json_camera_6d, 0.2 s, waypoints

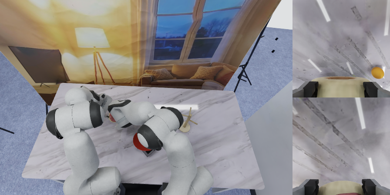R -199 156 1266, -55 30 78, -33 78 -53, 55. L -275 115 1249, 57 59 57, 31 -80 52, 56. Camera 1217, 2 -57 -82
{"right": {"position": [-0.199, 0.156, 1.266], "rotation": [0.769, 0.549, 0.326, -0.329, 0.778, -0.534], "gripper": 0.055}, "left": {"position": [-0.275, 0.115, 1.249], "rotation": [-0.759, 0.123, 0.639, 0.309, -0.796, 0.520], "gripper": 0.056}}

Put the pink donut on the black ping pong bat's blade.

{"right": {"position": [-0.188, 0.159, 1.217], "rotation": [0.743, 0.552, 0.378, -0.301, 0.780, -0.548], "gripper": 0.056}, "left": {"position": [-0.225, 0.143, 1.219], "rotation": [-0.762, 0.145, 0.631, 0.303, -0.782, 0.545], "gripper": 0.056}}
